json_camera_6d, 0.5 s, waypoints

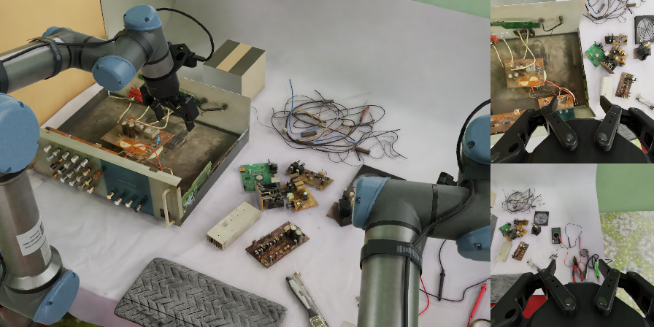R 406 87 1247, 22 39 89, 88 32 -36, 87. L -166 -95 1701, 17 68 71, 82 30 -49, 88. Camera 1307, 0 -74 -68
{"right": {"position": [0.406, 0.087, 1.247], "rotation": [0.425, -0.863, 0.273, 0.878, 0.319, -0.356], "gripper": 0.087}, "left": {"position": [-0.166, -0.095, 1.701], "rotation": [0.542, -0.669, 0.508, 0.822, 0.297, -0.485], "gripper": 0.088}}

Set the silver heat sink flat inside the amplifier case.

{"right": {"position": [0.406, 0.087, 1.247], "rotation": [0.425, -0.863, 0.273, 0.878, 0.319, -0.356], "gripper": 0.087}, "left": {"position": [-0.026, 0.092, 1.708], "rotation": [0.635, -0.527, 0.564, 0.772, 0.420, -0.477], "gripper": 0.088}}
